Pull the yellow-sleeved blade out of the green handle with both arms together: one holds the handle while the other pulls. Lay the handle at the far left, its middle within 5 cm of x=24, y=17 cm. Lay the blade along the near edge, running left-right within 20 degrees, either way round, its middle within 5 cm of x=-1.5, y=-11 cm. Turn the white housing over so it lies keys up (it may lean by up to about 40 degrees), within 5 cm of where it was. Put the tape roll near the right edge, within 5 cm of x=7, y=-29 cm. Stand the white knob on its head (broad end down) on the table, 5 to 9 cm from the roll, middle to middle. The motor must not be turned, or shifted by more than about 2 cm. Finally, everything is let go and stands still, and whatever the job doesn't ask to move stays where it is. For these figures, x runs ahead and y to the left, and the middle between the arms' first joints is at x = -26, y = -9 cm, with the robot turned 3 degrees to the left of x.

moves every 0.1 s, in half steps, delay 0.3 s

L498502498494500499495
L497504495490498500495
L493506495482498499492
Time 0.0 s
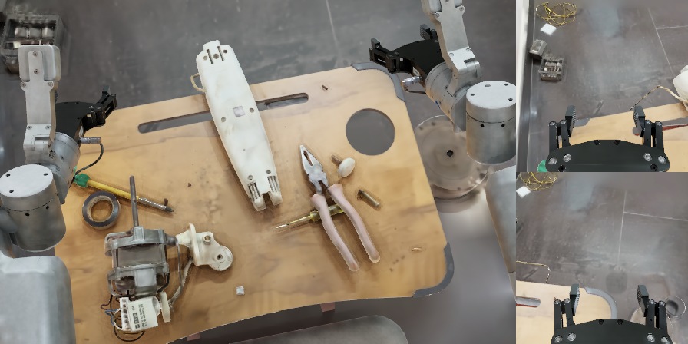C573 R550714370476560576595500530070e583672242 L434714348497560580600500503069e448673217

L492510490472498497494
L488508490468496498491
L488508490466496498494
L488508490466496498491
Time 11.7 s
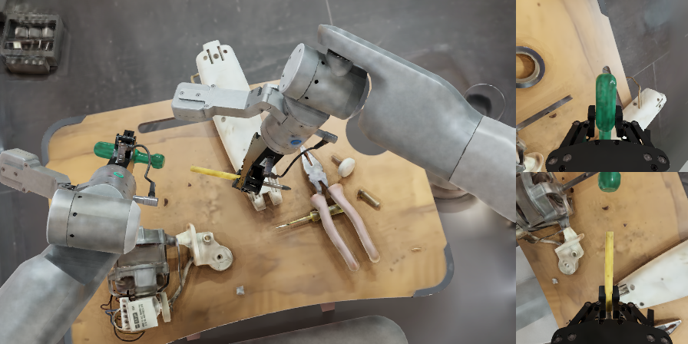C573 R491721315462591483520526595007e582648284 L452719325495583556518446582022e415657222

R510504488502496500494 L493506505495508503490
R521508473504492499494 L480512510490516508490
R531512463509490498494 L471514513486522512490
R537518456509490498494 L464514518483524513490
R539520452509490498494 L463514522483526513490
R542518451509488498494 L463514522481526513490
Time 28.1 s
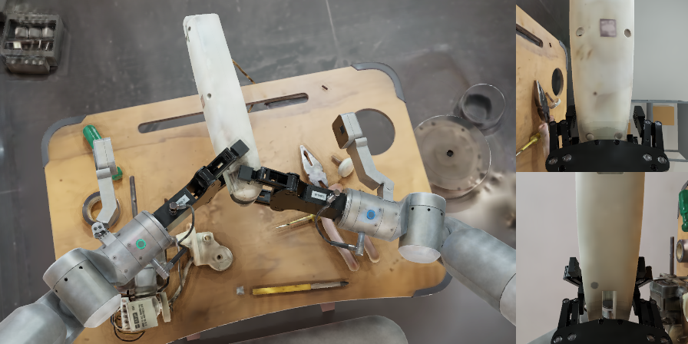C573 R491706312404482521480598493053e593668252 L493707321572512569513401503069e411653220

L485498485
L469498472
L458496462
R502504502503500494490 L452500461501502504500
R502508502504498489490 L452502463503504507500
R505516505506498479490 L453510477508510514500
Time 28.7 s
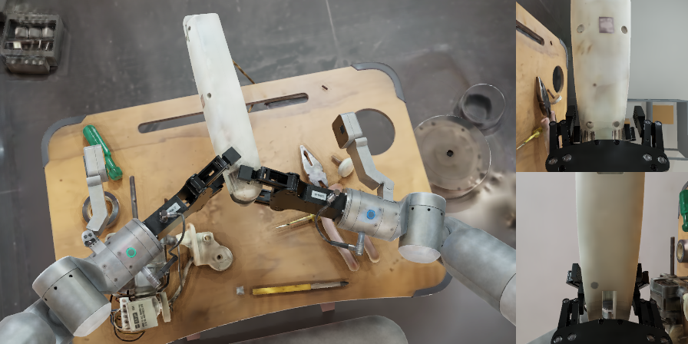C573 R491706312404482521480598494053e593667252 L488706317572512569513401503069e408651217

R507520507509500471490 L457518488513516519500
R511522508512500470490 L457520502516518523500
R509522506512500468490 L456524508516520525500
R509524508511500465490 L455522510518520526500
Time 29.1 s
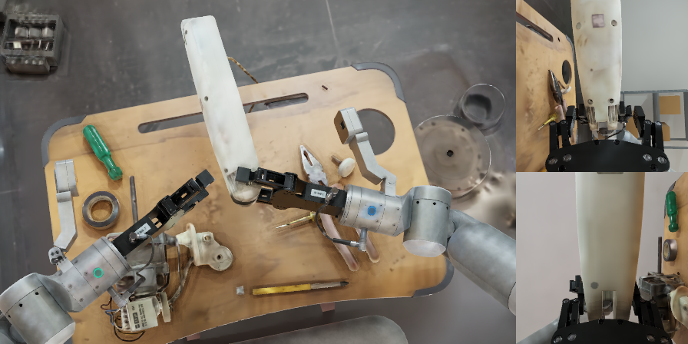C573 R492710313402496519495600498053e597666251 L479708311576514564521402495069e404646215

R509522508511498465490 L457522512518520526500
R511522508513498466490 L461522511518520526500
R510520510513500466490 L459522511518520524500
R508520510513500466490 L459520511518520524500
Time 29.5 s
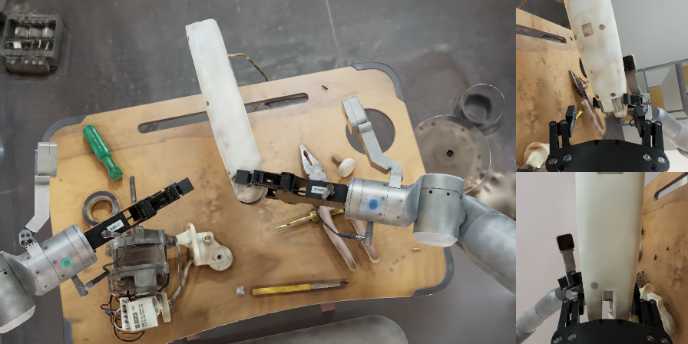C573 R493716314404519518521598506053e603664251 L471712312582521553537410479069e403644220

R506520509513498466490 L459522513520520526500
R506520509513498466490e498502500 L461520513520520526500e509502526
R507520507513498466490e492504499 L461520511518520524500
R503520507510500467490 L459518513518520524500
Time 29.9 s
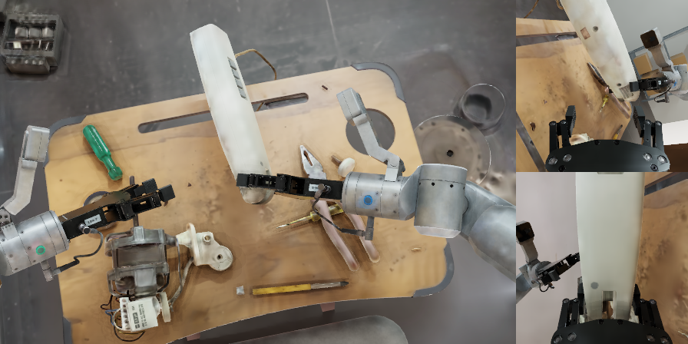C573 R495721316412542520545588515053e606662251 L463717313585530543548422460069e404644226

R503520505510498467490 L459522511518520526500
R501518506512496468490 L461520511520520524500
R501520506513498466490 L461520511518522524500
R501520506513498466490 L459522511518522526500
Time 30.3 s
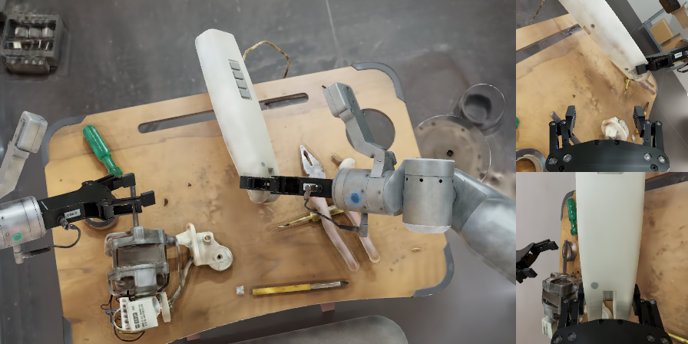C573 R498727317425563523567571522053e605663252 L455722315585541534553438443069e406643231

R499520504510498467490 L461520513520520526500
R499522506509498475490 L462520509518520524500
R497524504508498481490 L462520507518522524500
R502532502504500489490 L462520499518520526500
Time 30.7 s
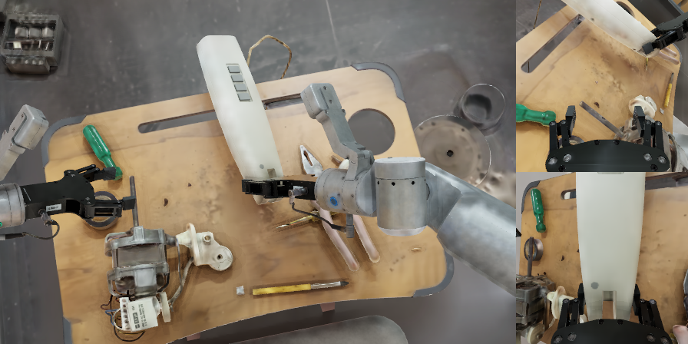C573 R500732319444578528582549528053e601664255 L447727316581552527552457426069e408642238

R498532500 L465520493518520526500
R500524500 L466518484516520523500
R500514500 L473516483515518519500
R498508502 L477512483512514514500
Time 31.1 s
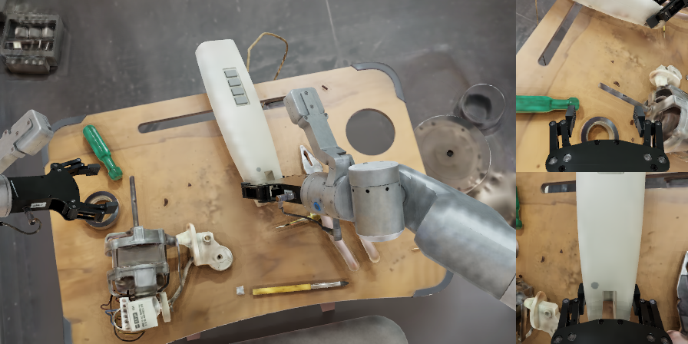C573 R499738319450581530586542531053e597664256 L440731316574563522546477414069e409641241

R500506502500500498518 L483508485508510512500
R500502502500500498518 L486506487508508512500
R500502500500500498515 L486506489506508509500
R500504498 L488506490507508507500
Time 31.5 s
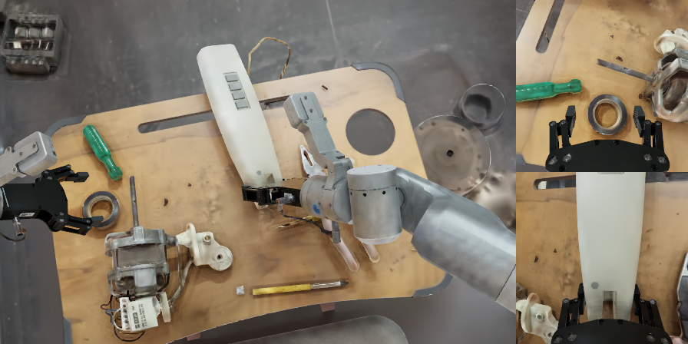C573 R499739319450581530586541531054e596665256 L436734313569570521538490408069e407639239

R500504498 L489506492505506507500
R502504498 L488506490504506509500
L489506492506508509500
L493502493503504505500
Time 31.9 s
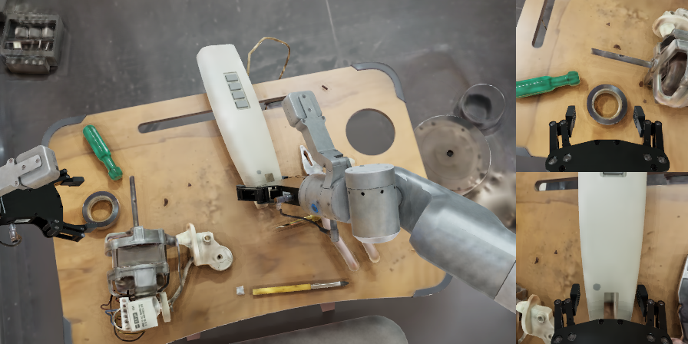C573 R499739319450581531586541531069e596665256 L433735311566573520534496406069e405637237

L497500495
L496500497
hold
hold
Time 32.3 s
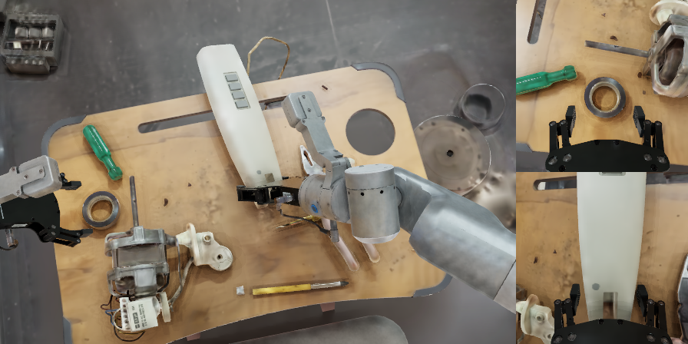C573 R499740319451581531586541531069e596665256 L432736310563575520531500405069e404636236

R505492497
R511482494
R522466490
R533454488
R536458491497496495492
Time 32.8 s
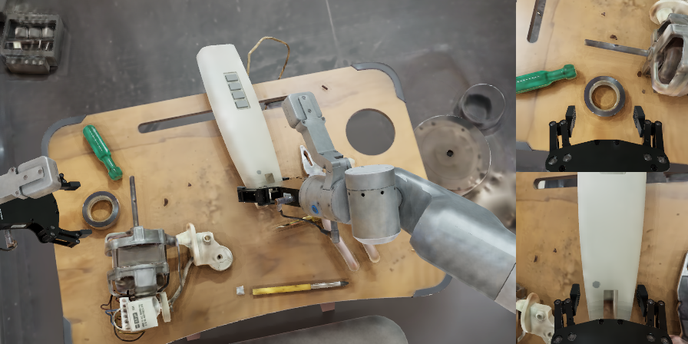C573 R500738318451582530586540531069e598664256 L432736310563575520531500405069e403636236

R539466497496490491492
R538478515495484485488
R540490526492478478492
R536496533490476476488
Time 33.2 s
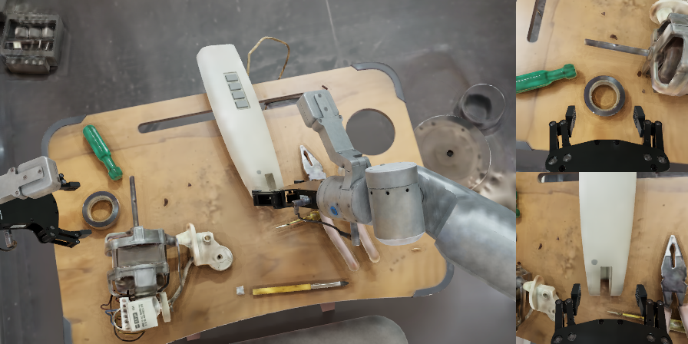C573 R507731315453584526586538533063e603662256 L432736310563575520531500405069e403636236

R535500533490476476491
R533500533488474475494
R533500531488474475500
R531498532490474476500e471450576
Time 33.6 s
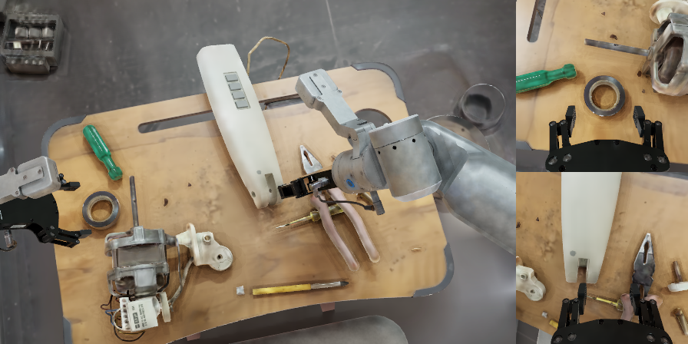C573 R515731319465593511585526546049e601657266 L432736310563575520531500405069e403636236

R531500532490474476500e475424591
R538498538491476474500
R536494537494478477500
R523494529497484483500
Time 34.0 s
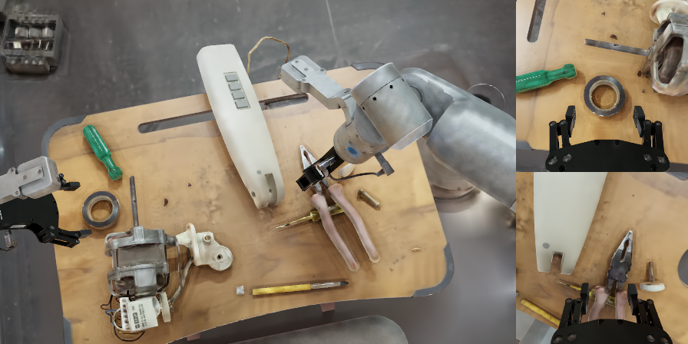C573 R522733322481598496578518560047e595649279 L432736310563575520531500405069e403636236

R520496524497486485500e463440544
R515498517496488487500e461448535
R514496521498488489500
R512496514498490491500
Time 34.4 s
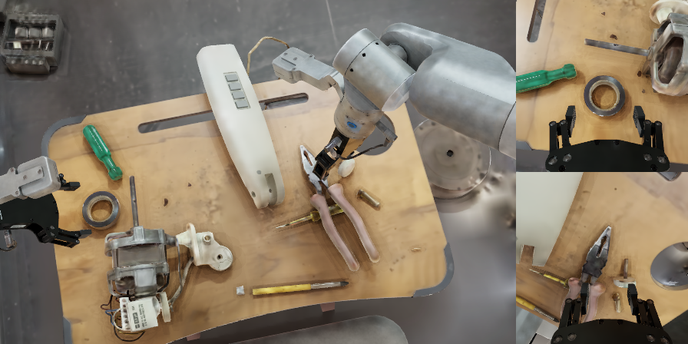C573 R528733326495599488572512569047e588635292 L432736310563575520531500405069e403636236

R510498510498492491500
R510498510498492491500
R510500512498492491500
R506498509499494496500
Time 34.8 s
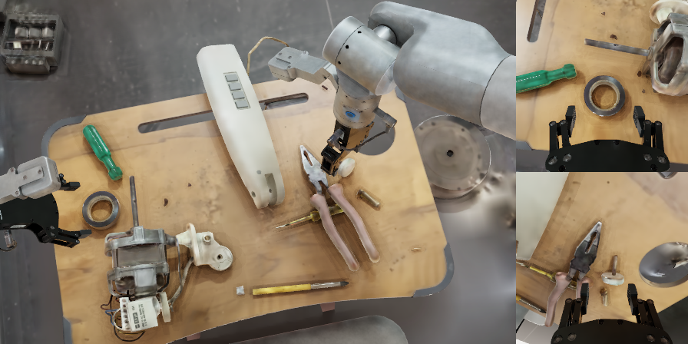C573 R531733329503599486567508574047e582629296 L432736310563575520531500405069e403636236

R501498504e484480507
Re491484506
R501496504
R498498502
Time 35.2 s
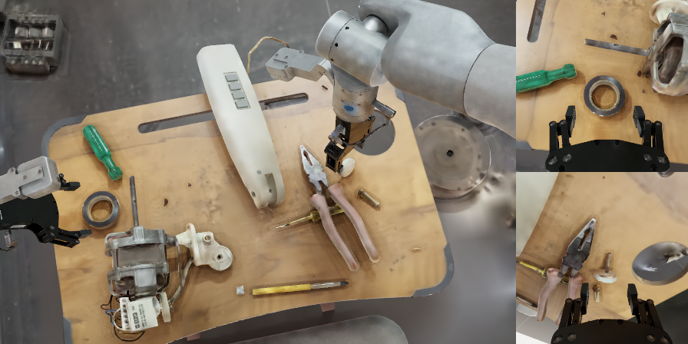C573 R532734329507599484565508576047e577625298 L432736310563575520531500405069e403636236

hold
hold
hold
hold
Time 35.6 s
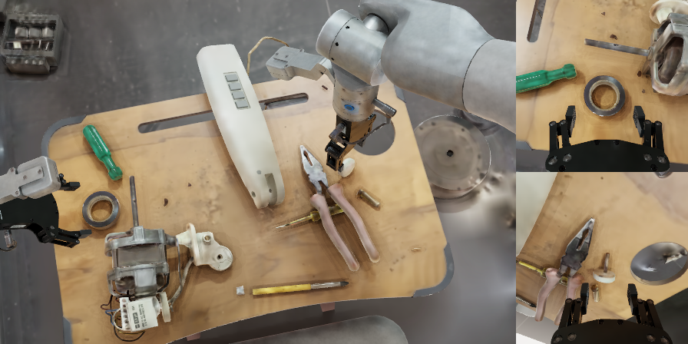C573 R532733330507599485564507576047e577624298 L432736310563575520531500405069e403636236

hold
R498506498500504500500 L506506501
R498512498500508500500 L509510504
R499526494500510500500 L517520505
R500536490500512500500e482510497 L524528504
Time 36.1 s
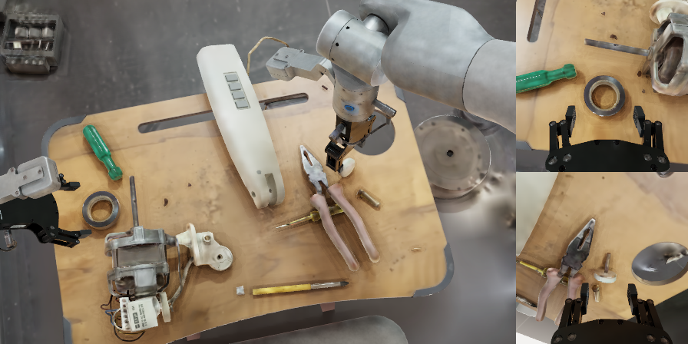C573 R532733330507599485565507576047e576624298 L432736310563575520531500405069e404636237

R500540488498508500495e476506498 L526530503
R507534497501502496495 L526528505
R503526496 L517520505
R501520492 L512514502
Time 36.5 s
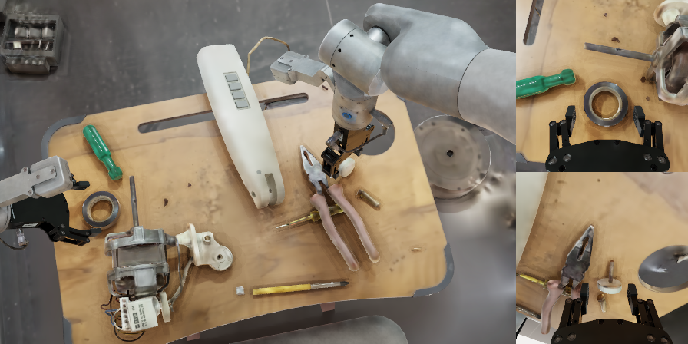C573 R532740329506599484571508570045e575627297 L436740311563575520531500405069e406639238

R501510496500500500460 L504508501500502500460
R500504498500500500460e493492503 L502504498500502500460
R500500498500500500470e493490503 L502502500500500500460
R500500500500498500470 L502502500500500500460
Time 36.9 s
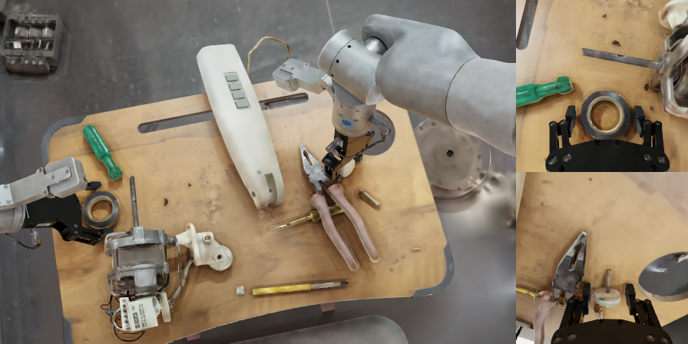C573 R533743328506599484571507570031e572628297 L438743312563575520531500405058e409641240

R500500500500500500470 L502502500500500500460
L502502500500500500460
R498492498 L502492500
R498482498 L500482500
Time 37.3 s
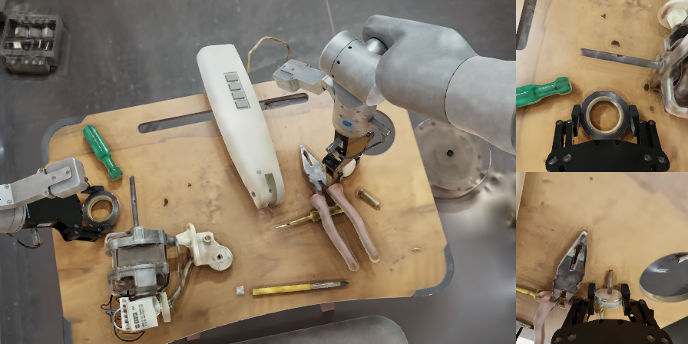C573 R533743328506599484571507570031e572627297 L438743312563575520530500405057e409641240

R500464502 L498464500
R501450504 L496450501
R501456506e510454514 L495456503
R501468506e498456512 L495466505
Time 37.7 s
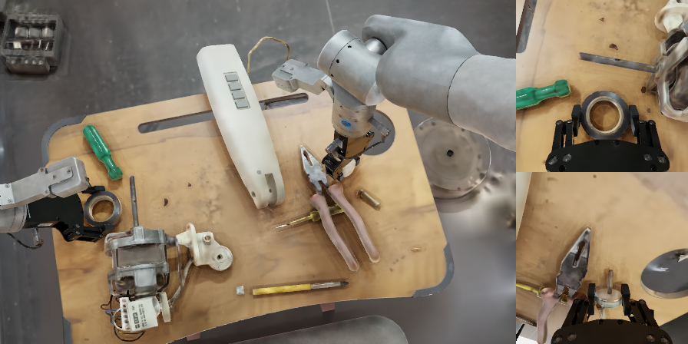C573 R532740327506598484571507570031e573625298 L439740311563575519531499405057e407639239

R505482507 L499482504
R501494504 L499492504
hold
L500496502
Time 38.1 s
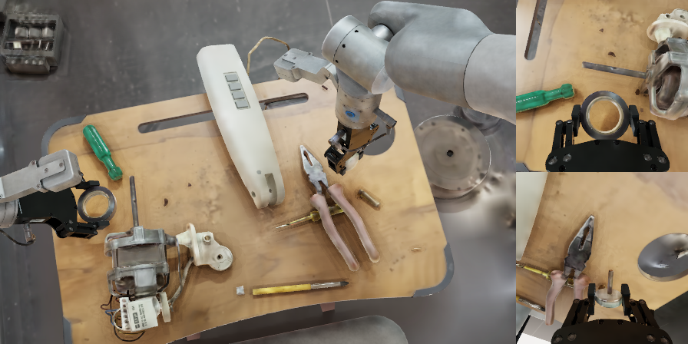C573 R533734328506599484571507570031e575619300 L439734312563575520530499405057e403635236

L500496502
L498496502
hold
hold
hold
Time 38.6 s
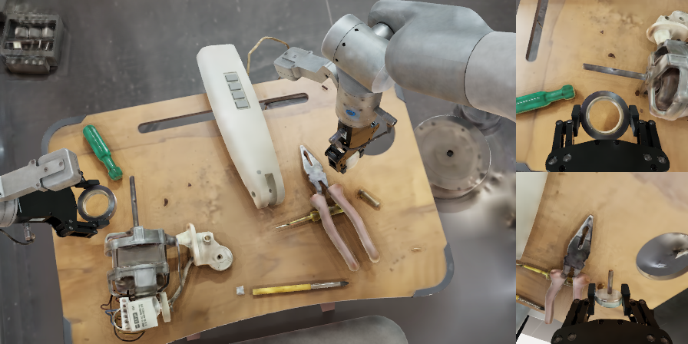C573 R533734328506599484571507570031e575618300 L439734312563575520530499405057e403635236

hold
R502500500503498505490
R504500499507498507490
R515500497513498517490
R517500497518496524490
R525500495520496526490
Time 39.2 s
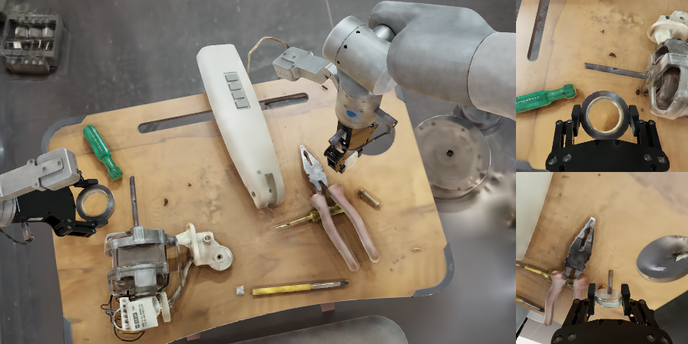C573 R533734328503599487570507571031e580617300 L439733312563575520531499405057e403635236

R523502494521496528490
R526504491521496528490
R525504488521496528490
R525504486521496528490 L507494503
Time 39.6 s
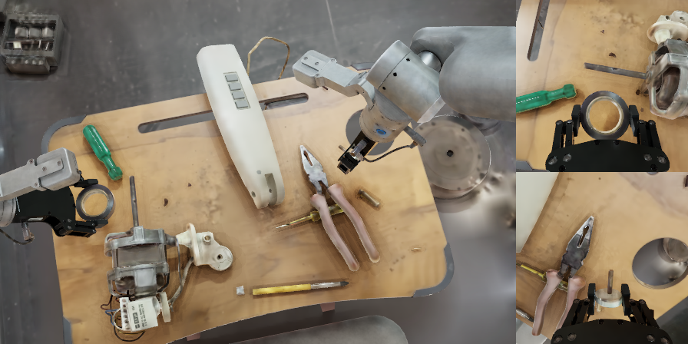C573 R535734328484599503566509575031e595615297 L439733312563575520531499405057e403635236

R527506487519496528490 L513488508
R527506487519496528490e568522452 L525474519
R527508489519498528490e563528449 L534464525
R527508489519498530490 L544458527
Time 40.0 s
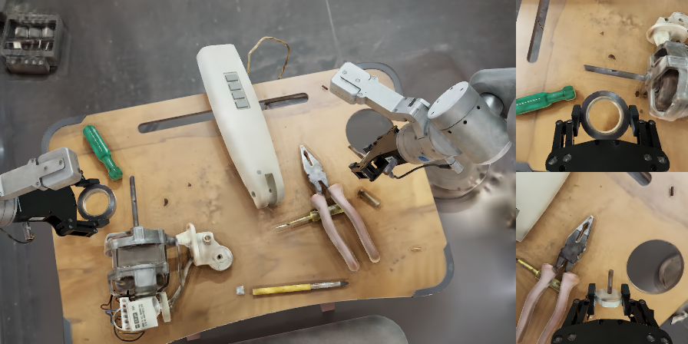C573 R538734328462591518560509579031e610615290 L440732312564575520530499405057e402634236

R527508489521496528490 L546458525
R530510489521498526490 L554470518
R529512487520498526490 L559480511
R529512487520496526490 L567492502
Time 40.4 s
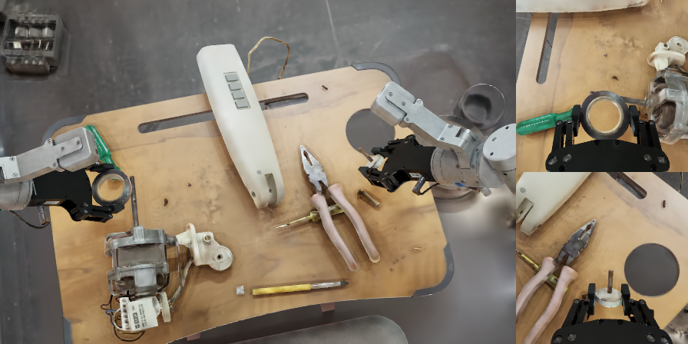C573 R542734327442576530555509583031e620620282 L448725317563575520530499405057e402632237

R529512489521496526490 L573498500
R528512491521496528490 L574500496
R525512488521496528490 L575502492
R525514488520496526490 L575504492
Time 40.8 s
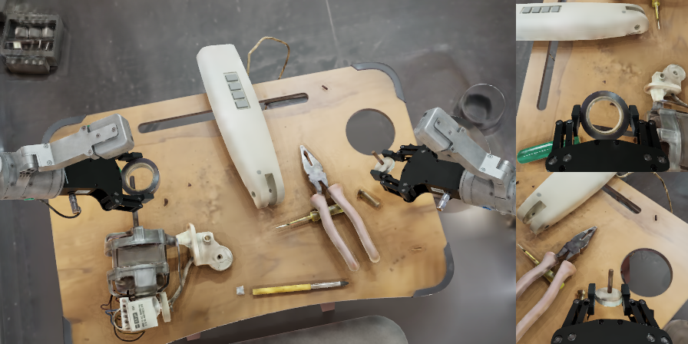C573 R546734326427555540551505586031e622627277 L460722319563575521531500405057e402632239

R523516488520496524490 L575504492e517524505
R518522491515498519490e472574462 L575502492e519526506
R512530490510498514490e469572460 L577502492
R509534494505502507490 L577502492
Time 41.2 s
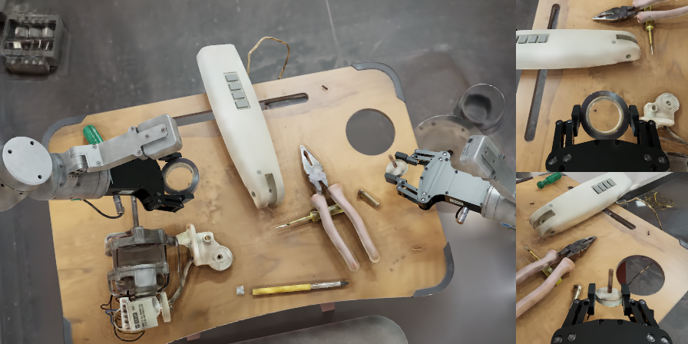C573 R551734326416531544547501588031e618639273 L474722318563575520531500405057e405634241

R503540494 L575502492
R500528498 L577500492
R500518498 L577502492
R500510498500500500514 L577502492
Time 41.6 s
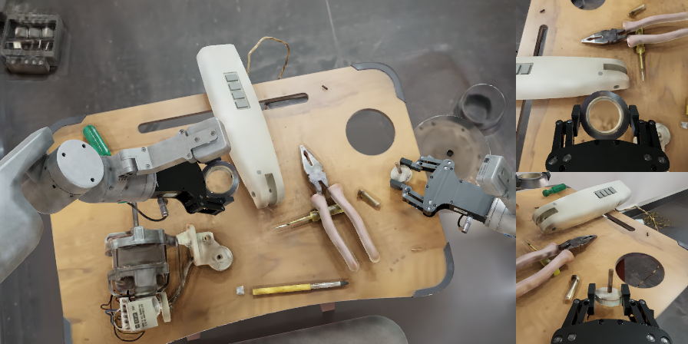C573 R552740324414524544546500589031e612650267 L489722317563575521531500405057e409638243

R500504500500500500513e501510484 L575502492
R502500500500500500510e505506485 L577500492
R507500503 L577500492
R506502501 L577500492e541530512
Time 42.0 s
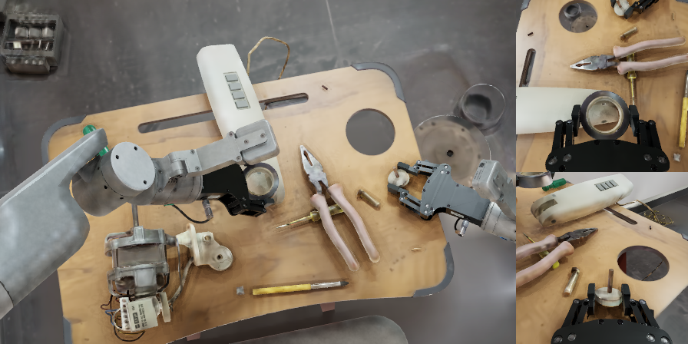C573 R551742324413524543544500590040e609653266 L503722317563575521531500405057e415642247

L574502494e545530510
R504494499 L575504492
R509486496 L572504493
R523472496 L571510491
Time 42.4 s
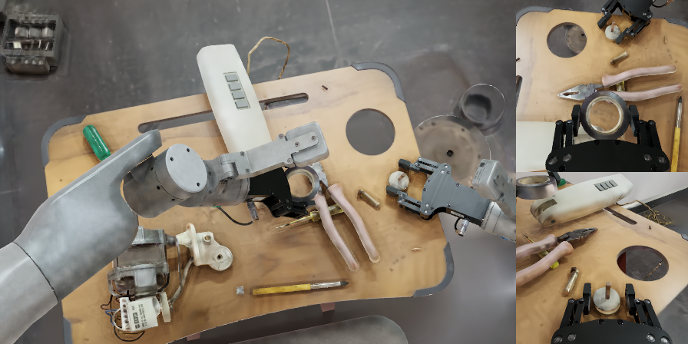C573 R552742324414524544545500589042e610653264 L518722316563575520530500405057e422646250

R529462495e554466484 L568516486
R538456505e555464480 L563528479
R542450514 L562536475
R543452518 L560540473
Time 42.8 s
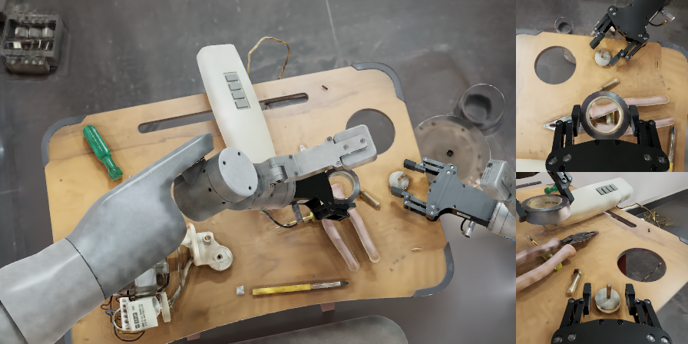C573 R555738322413525543544500590042e616649264 L532723315563574521531500405057e431651253

R542452526 L562538473
R541454530 L560538475
R538458527 L555536476
R525470521 L536526482
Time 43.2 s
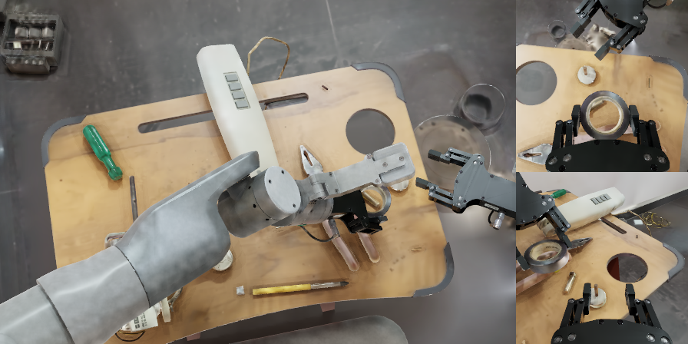C573 R563728326413524544545501589042e624642262 L544730311563575521531500405057e441655253

R521474518e515492486 L527524487
R519474516e513492484 L520526490
R524478515 L521524488
R515486509 L514516490
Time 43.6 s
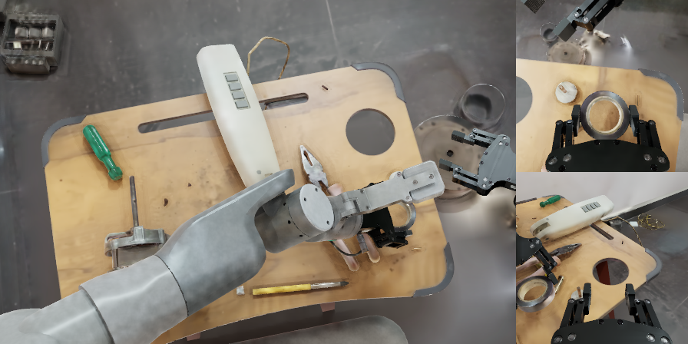C573 R568722330413524543545501589042e628638261 L552735308563575520531500405057e448658253

R509490506 L509516494
R507490507 L505518497
R507490507 L503520496
R507490507 L503518494
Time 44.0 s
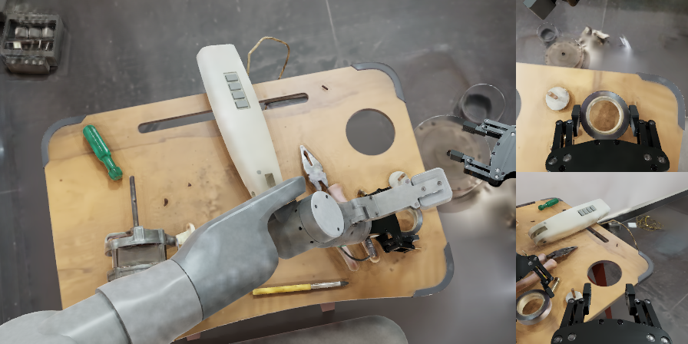C573 R571719331413524544545501589042e629636260 L555738307564574520530500405057e452659253

R505492505 L503514494
R504496503 L501514494
R502498502 L501516496
R502498502 L501512496500500500514
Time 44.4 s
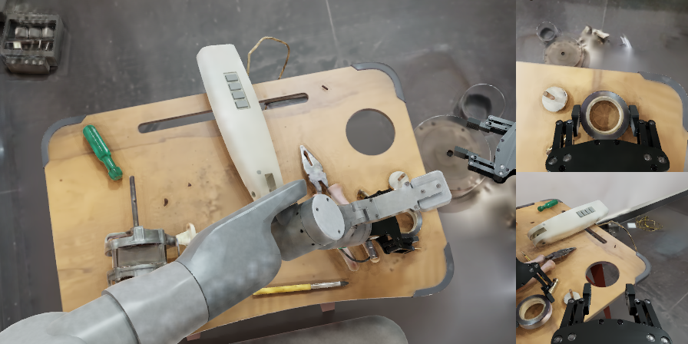C573 R572718332414524544545501589042e630636260 L555741307563575520531500405057e453659252

R502498502 L503506496500500500513
L501504496500500502511
L501504496
L501502496
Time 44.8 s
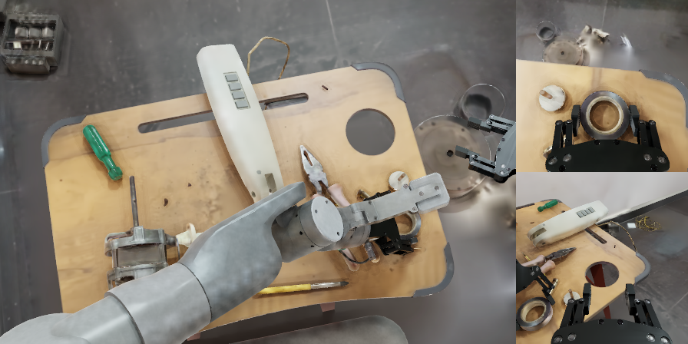C573 R572718332413524544545501589042e630636260 L555743307564574520531500405066e454660252

L503502496
hold
hold
hold
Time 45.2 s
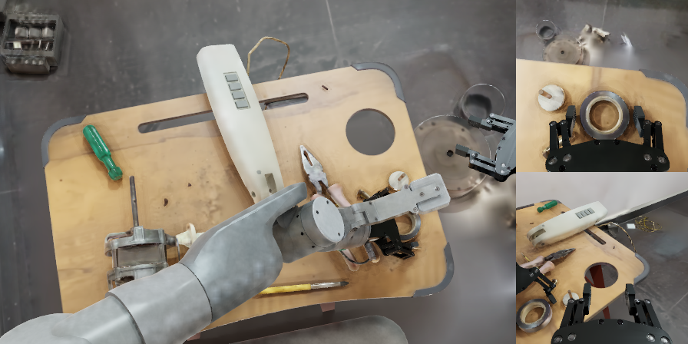C573 R572717332413524544545500589042e630636260 L555743307563575520531500405069e454660252

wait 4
L500490500
L498480500
L494458501
L487444502
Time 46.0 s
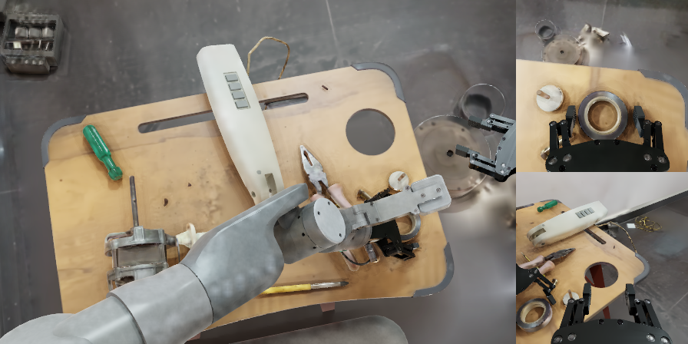C573 R573717332414524544545500589042e630636260 L555743306563575520530500405069e453660252

L478438500
L468438496
L462442495
L464444495
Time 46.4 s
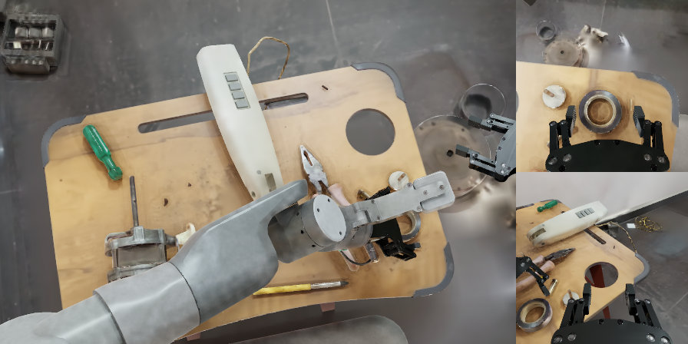C573 R573717332414524544545500589042e630636260 L553734305563575520530500405069e447658252

L474458497
L482470501
L492484500
L495492503
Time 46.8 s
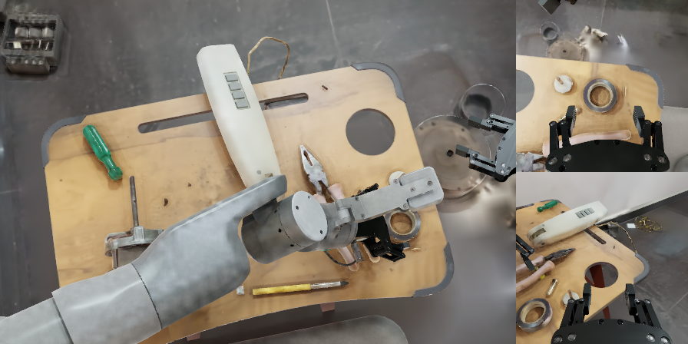C573 R573717332414524544545500589042e630636260 L546724303563575520530500405069e439656251

L500496502
L500496502
L500496502
L500496502
